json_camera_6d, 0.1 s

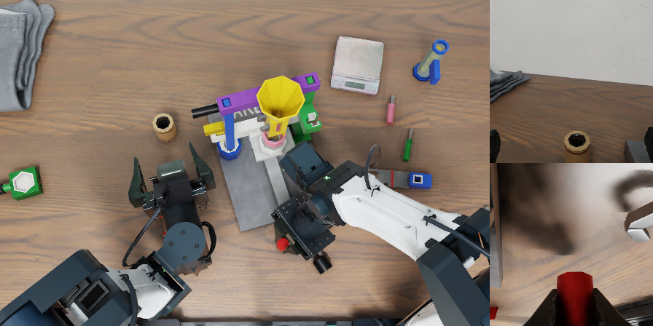R 72 150 883, -38 53 76, 60 77 -24, 22. L -134 -10 796, -30 -90 32, 96 -28 10, 90. Camera 925, 0 -33 -95
{"right": {"position": [0.072, 0.150, 0.883], "rotation": [0.709, -0.363, 0.604, 0.596, 0.766, -0.240], "gripper": 0.022}, "left": {"position": [-0.134, -0.010, 0.796], "rotation": [0.002, -0.336, -0.942, 0.955, -0.277, 0.101], "gripper": 0.090}}

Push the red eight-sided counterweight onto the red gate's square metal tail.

{"right": {"position": [0.066, 0.163, 0.888], "rotation": [0.705, -0.321, 0.632, 0.590, 0.761, -0.272], "gripper": 0.000}, "left": {"position": [-0.134, -0.010, 0.796], "rotation": [0.004, -0.336, -0.942, 0.955, -0.277, 0.103], "gripper": 0.091}}
